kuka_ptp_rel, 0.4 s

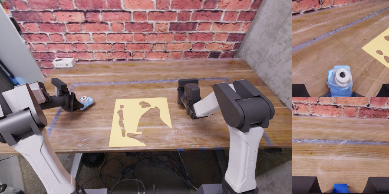R joints 10 118 54 42 8 2, 510 -185 22, 93 1 -37, 2 -100 2, 21. L joints 30 124 85 -25 58 54, 461 376 47, 64 -61 -47, -66 -75 7, 41. Camera -81 28 641, 70 -1 -71, -3 -100 -2

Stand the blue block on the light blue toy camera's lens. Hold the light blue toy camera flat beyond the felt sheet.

R: PTP_REL {A1 -0.42, A2 -1.42, A3 8.95, A4 -9.96, A5 -13.95, A6 -4.52}
R: GRIP(0.0)
L: PTP_REL {A1 -12.50, A2 1.88, A3 6.47, A4 2.83, A5 -4.11, A6 -8.89}
L: GRIP(0.0)
